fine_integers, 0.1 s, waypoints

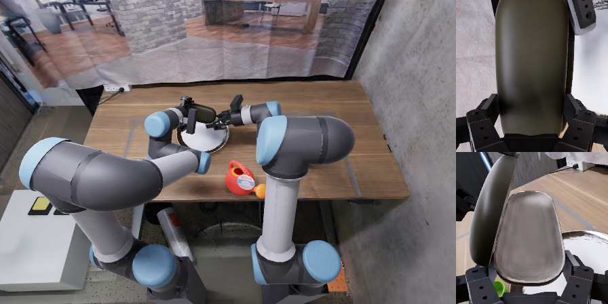R 591 89 166, 18 89 -41, 90 -32 -31, 62. L 600 174 225, 76 -27 -60, -56 20 -80, 64. Camera -173 30 1054, 56 -1 -83, -2 -100 -1
59075,8921,16553,-18401,-10387,-8941,6190,59959,17403,22455,-13981,19791,-9955,6375

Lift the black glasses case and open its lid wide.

58806,9128,16448,-18290,-9489,-8100,2178,58769,17831,22655,-12214,17289,-12445,2366
